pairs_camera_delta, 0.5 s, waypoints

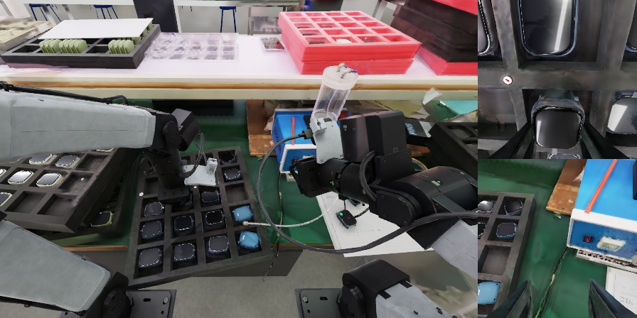R 142 19 459, -26 -10 96, 95 -23 24, 47. L -151 99 539, -3 63 78, 20 76 -61, 38. Camera 516, 1 -69 -72

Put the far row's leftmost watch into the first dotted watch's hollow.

R: position x=+0 y=+0 z=+0 grip=-1 | L: position x=-1 y=+16 z=+11 rotation rx=-0.9 ry=-0.2 rz=+0.3 grip=-7
